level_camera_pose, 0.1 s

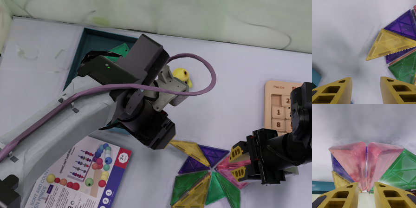R 157 764 159, -59 81 -5, 10 1 -100, 16. L 2 728 218, 36 93 -6, 69 -31 -65, 31. Camera 817, 0 94 35, 100 0 0
R539691290441581495510501400016 L500682304536593494569469435031

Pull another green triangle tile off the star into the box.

R539691290441581495510501400017 L511679296551586504580454461030
